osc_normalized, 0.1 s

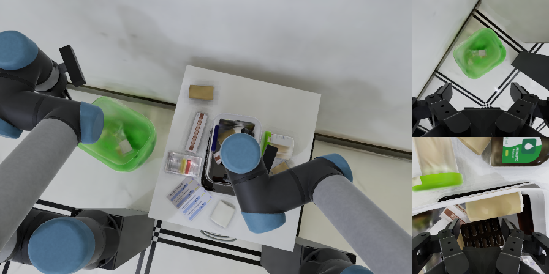R 271 -32 47, 12 -4 -99, -97 21 -12, 59. L 353 427 85, 0 0 -100, -84 -54 0, 85. Camera 125 27 1003, 19 3 -98, 16 -99 0

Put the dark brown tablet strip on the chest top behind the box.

[0.034, -0.011, 0.082, 0.000, 0.000, 0.000, -0.02, 0.000, 0.000, 0.000, 0.000, 0.000, 0.000, -0.99]
